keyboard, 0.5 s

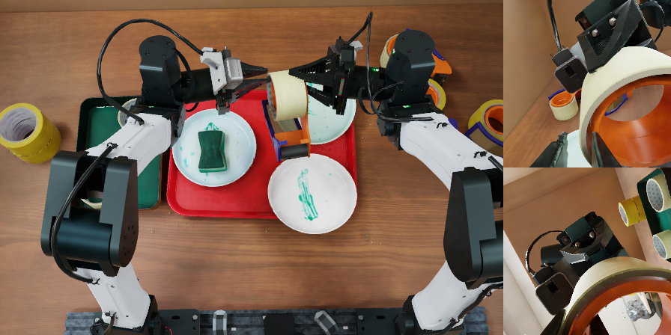R 68 636 386, -99 5 15, -1 93 -38, 16. L 8 659 400, 98 6 19, 17 22 -96, 16. Camera 890, -1 94 33, 100 2 0

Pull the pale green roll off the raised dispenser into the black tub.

R> r1 w2 i1 e1 x16 L> s1 x16
